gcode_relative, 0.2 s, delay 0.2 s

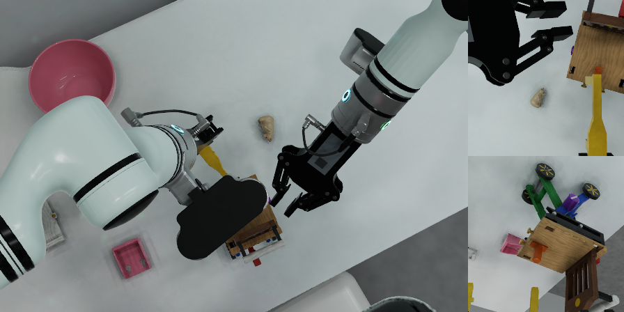R 237 -75 242, -23 68 -70, -89 -43 -12, 15. L 354 -11 256, 20 -27 -94, -16 94 -31, 15. Camera 171 35 949, 21 -11 -97, -47 -88 0

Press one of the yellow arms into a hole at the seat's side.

T1 G91 G1 X-12.3 Y8.0 Z1.1 A1.8 B1.3 C0.5 S15.2
T2 G91 G1 X-12.6 Y13.2 Z-3.9 A4.2 B2.5 C-3.6 S0.0
